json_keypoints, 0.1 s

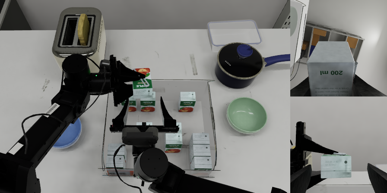R 324 13 271, 99 -2 14, -2 -100 1, 82. L 393 21 257, 4 -100 -3, 26 -2 97, 35. Camera -24 6 898, 50 1 -87, 0 -100 -1
{"right": {"points": [205.3, 16.0, 254.6, 325.3, 64.3, 270.4, 323.0, -37.3, 271.4]}, "left": {"points": [388.2, 140.5, 260.2, 400.1, 20.2, 283.4, 385.9, 21.2, 229.9]}}

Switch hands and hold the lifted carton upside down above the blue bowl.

{"right": {"points": [205.3, 15.9, 254.5, 325.3, 64.6, 270.2, 323.0, -37.9, 271.3]}, "left": {"points": [389.4, 133.7, 261.9, 395.0, 13.3, 281.4, 378.7, 14.1, 239.9]}}
